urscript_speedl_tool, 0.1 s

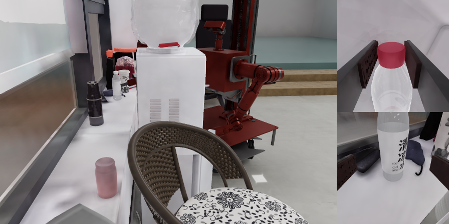R -295 443 1798, -77 34 54, 57 0 82, 90. L 23 671 1087, -43 -10 -90, -82 -36 44, 30. Camera 969, 0 34 94, 100 0 0

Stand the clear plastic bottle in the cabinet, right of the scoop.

speedl(in_tool([0.009, 0.003, 0.102, 0.00, 0.00, 0.00]), a=5) # right
rq_move(16) # right
speedl(in_tool([0.021, 0.002, 0.006, 0.08, -0.31, 0.55]), a=5) # left
rq_move(230) # left
